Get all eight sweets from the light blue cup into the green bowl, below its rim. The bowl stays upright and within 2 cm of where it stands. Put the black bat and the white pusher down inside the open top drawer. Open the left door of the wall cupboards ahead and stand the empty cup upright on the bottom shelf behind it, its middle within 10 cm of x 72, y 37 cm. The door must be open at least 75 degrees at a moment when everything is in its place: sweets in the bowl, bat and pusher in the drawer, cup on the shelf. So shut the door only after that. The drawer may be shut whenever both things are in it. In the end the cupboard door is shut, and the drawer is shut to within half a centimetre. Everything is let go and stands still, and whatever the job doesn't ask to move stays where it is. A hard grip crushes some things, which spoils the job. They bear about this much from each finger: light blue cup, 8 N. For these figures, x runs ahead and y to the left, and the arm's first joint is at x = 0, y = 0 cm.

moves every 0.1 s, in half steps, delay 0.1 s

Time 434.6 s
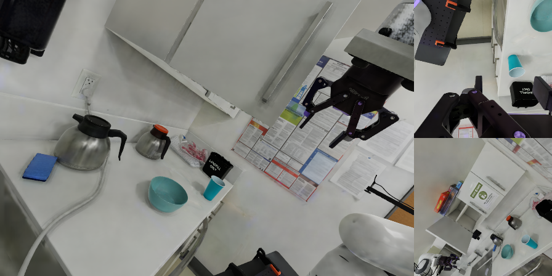C509 R561483341517587546412492546065e653470277

R572558538473516533500
R561554534475516533500
R552556542473514533500
R543556549471514533500
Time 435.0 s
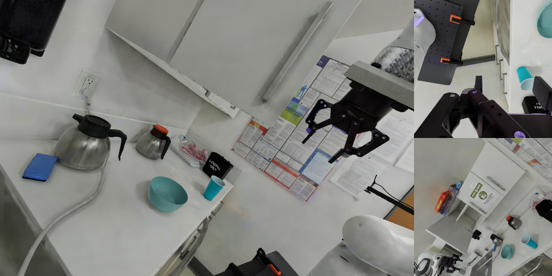C509 R572489348508594534416488554065e662474277

R535550547475512531500
R526548556473510531500
R517546562473510533500
R512542559473508531500
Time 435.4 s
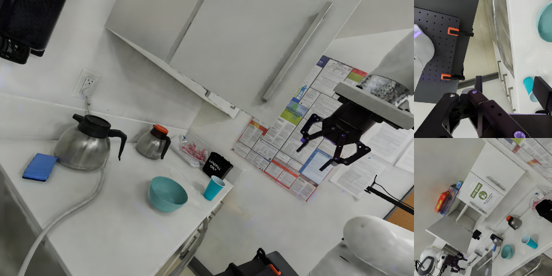C509 R577495358498598522422485560065e666475278

R505542566473508531524
R496538572473508531524
R489536577471510529522
R486536582469510530512
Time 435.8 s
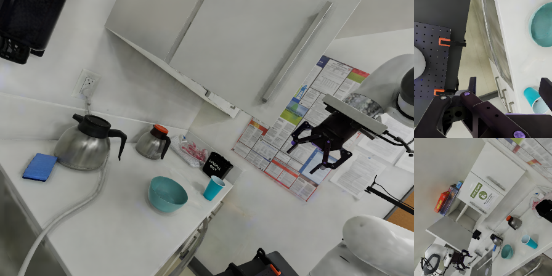C509 R579501369485598511426482565082e667473280

R482534584469510530500
R480534585469508530500
R482524558476506523500
R482524558473506521500
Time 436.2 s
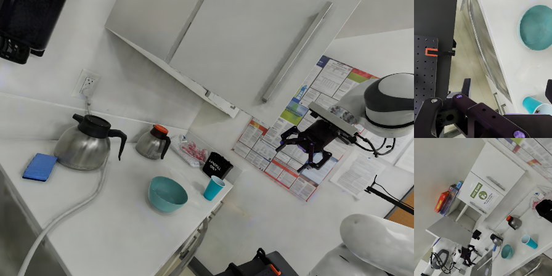C509 R579506383473596500431481570089e662464284

R482524562474508523500
R482528574472510527500
R486522557477508522500
R486528559477508522500
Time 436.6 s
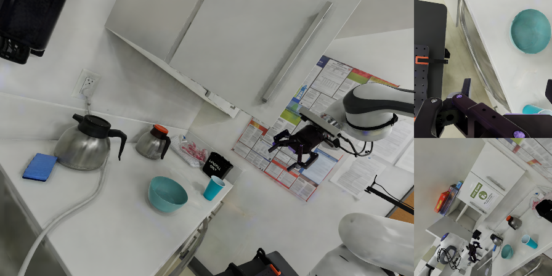C509 R578509393464593492435481574089e658455292

R487530563478510524500
R486532573477512528500
R490526559480510524500
R492532560480512524500
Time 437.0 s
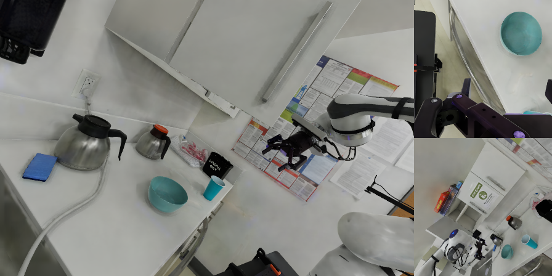C509 R578514403454588486440481578089e655446302

R493534564480514524500
R492536572479516528500
R494528558482512523500
R496532562484514523500
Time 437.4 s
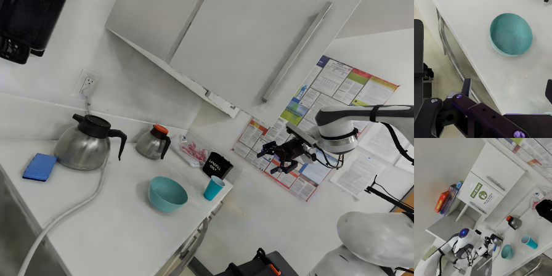C509 R578520412445581483447482583089e652440312

R497536565484516523500
R499542573484520527500
R498534557486516523500
R500540559487518520500
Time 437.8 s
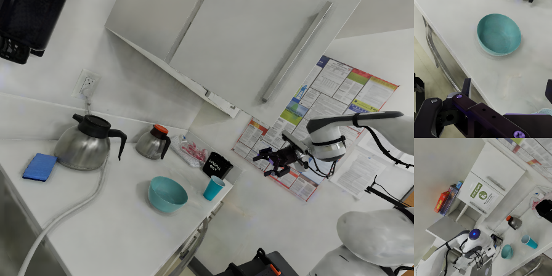C509 R580527422435574482455481587089e650435324

R503544562488520522500
R506548568488522524500
R503538554489518520500
R508544556491520520500
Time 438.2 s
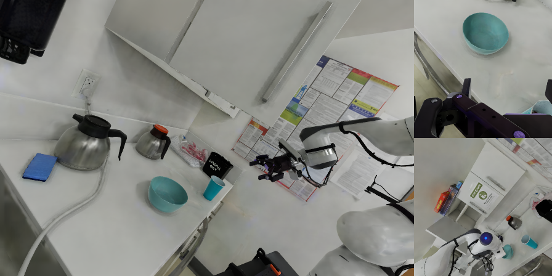C509 R582534430427567485464481592089e648433335

R508548559494522521500
R511556565494526523500
R509546551493520519500
R513552551493522517500
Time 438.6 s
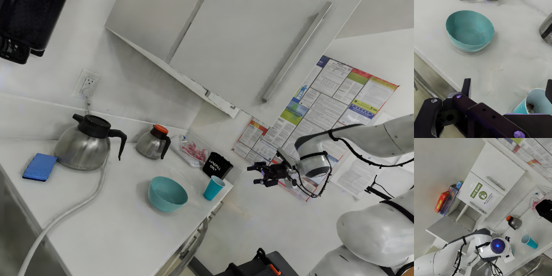C509 R585542438420560492475480595089e645432347

R514554554495524519500
R517560562496526521500
R513548551495522517500
R515552552495522517500
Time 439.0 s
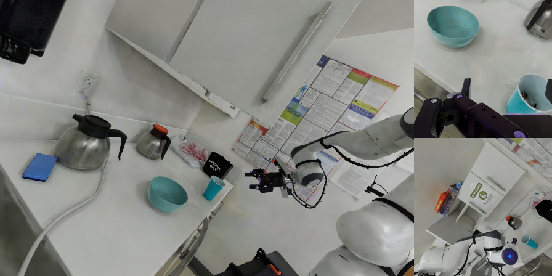C509 R588551445416554500487480597089e643433358

R514550554494524521500
R515554560494526525500
R511542549496520523500
R507550550494520523500
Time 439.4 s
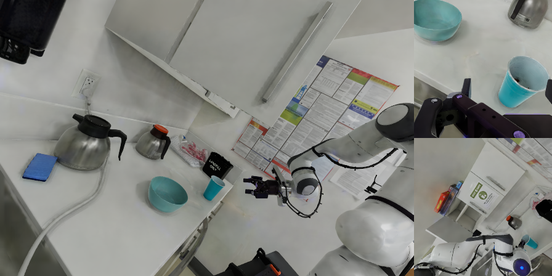C509 R592561451413549509499480598089e640436370

R503556552494522525500
R500564559493524528500
R500552547494520523500
R492558546492518526500
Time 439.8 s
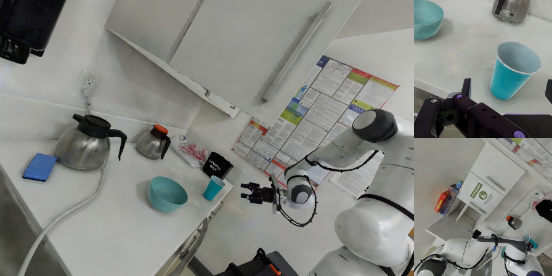C509 R594570457411541517511482598089e637442384

R484562545491520528500
R476568549489520532500
R477556541493516528500
R474554535492514526500
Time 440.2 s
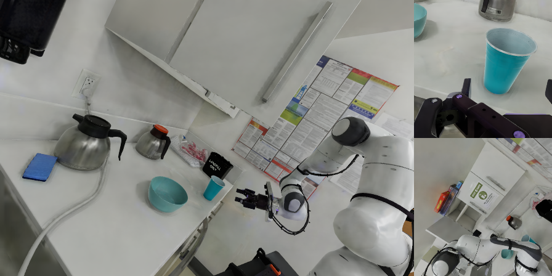C509 R593580462409533524521488597089e635450397

R471544531492512524500
R471534529492512524500
R472526527494510521500
R476520525493510519500
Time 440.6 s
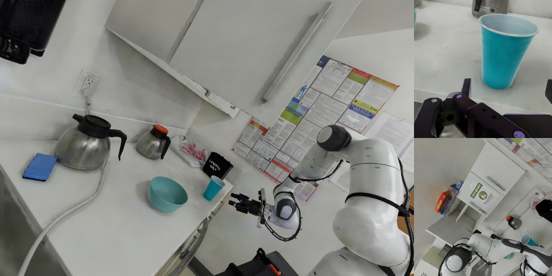C509 R591589465407527526526493596089e634459406

R480512524495508517500
R483502519496508515500
R485498519496506515500
R485496517496506515500
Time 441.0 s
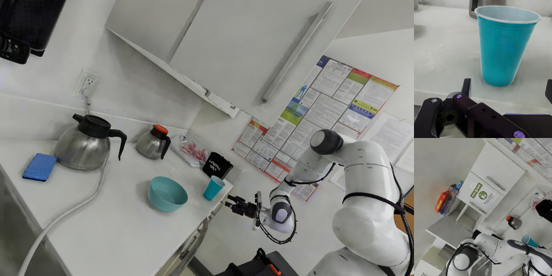C509 R589594466407524528527496596089e634465411

R483496517496508515500
R483500517496508515500
R482498515496508513500
R486494515496506513500
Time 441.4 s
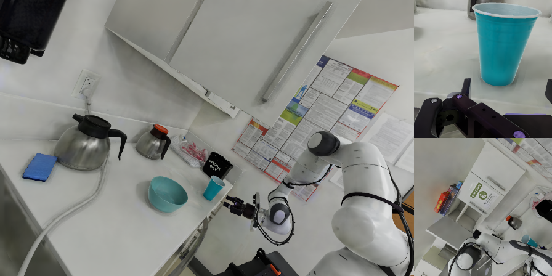C509 R587595467407522528528498596089e634467412

R488488514498506511500
R490484514498506511500
R492482514498506511500
R492480512498506511500
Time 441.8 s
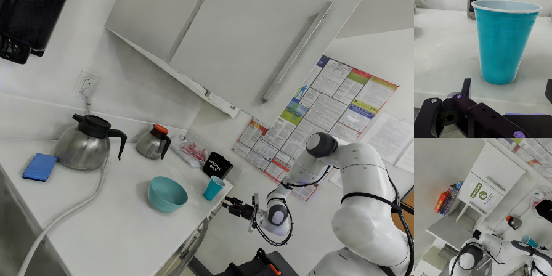C509 R587597467406521528529498596089e634469413

R492482512498506511500
R493486509497504509500
R497490505497502505500
R498494502
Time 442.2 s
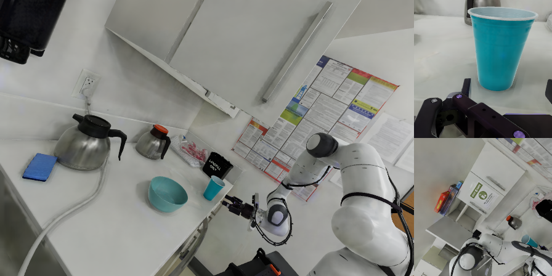C509 R586595468406518530530499595089e634469414

hold
hold
hold
hold
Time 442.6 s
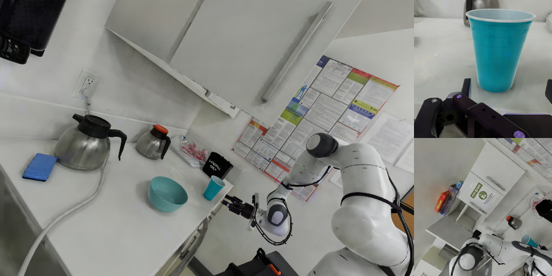C509 R586595468406517530531500595089e635469414

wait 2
R490502502
R480506503500496500500
R459512509500492500500
R442520514500488498500
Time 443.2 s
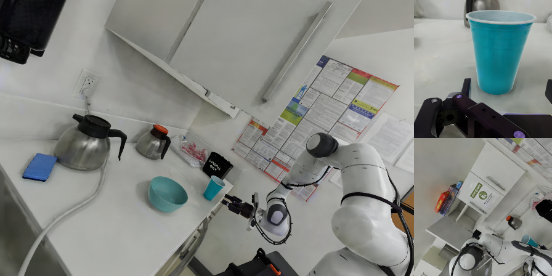C509 R584594469406516530530501595089e634469414

R442526514499486496500
R447532511499486494500
R467532508499490494500
R482530503499494494500
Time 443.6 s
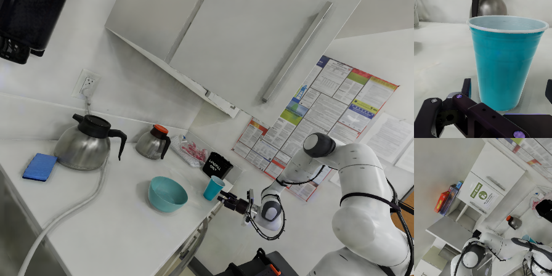C509 R577594471404514525525500597089e632471415

R496526501499496494500
R500522498499498494500
R490520500499496494500
R480518501499494494500
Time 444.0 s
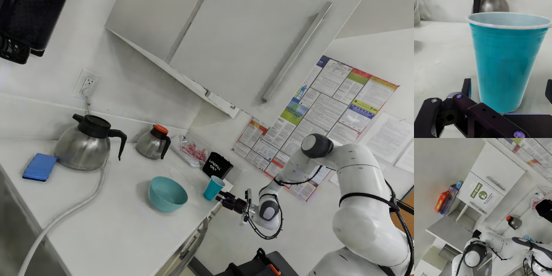C509 R575595471404515524524501597089e631473416

R464516504499492494500
R452516506499488494500
R446516505499488494500
R446516505499486494500
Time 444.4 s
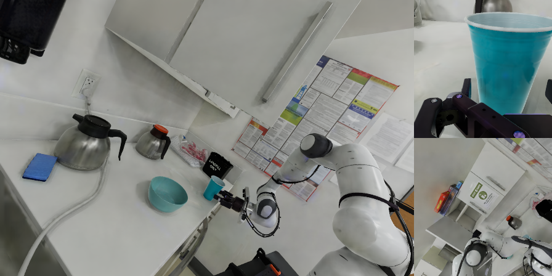C509 R571596472403515521522500598089e629473416

R456504504499488494500
R468494502499490494500
R484480499499494494500
R495468497499496494500
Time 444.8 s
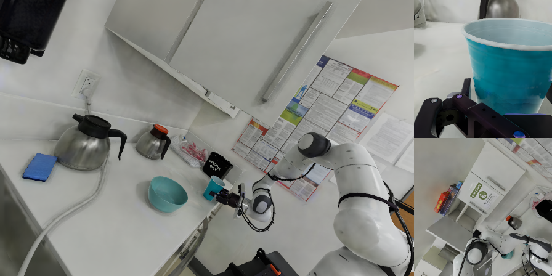C509 R564595474403515517518500598089e627474415

R501460494499496494500
R502458489499496494500
R503468483499496494500
R505480481499496494500
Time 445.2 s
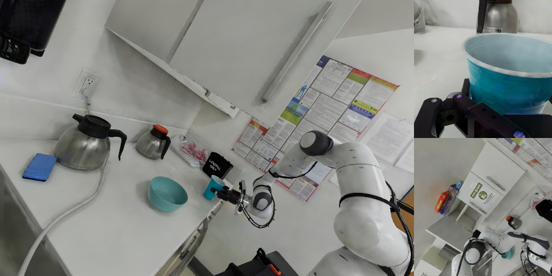C509 R563590476403514517517500598089e627472414

R504490479499496494490
R504496479499496494490
R505498481499496494492
R505500481499496494500
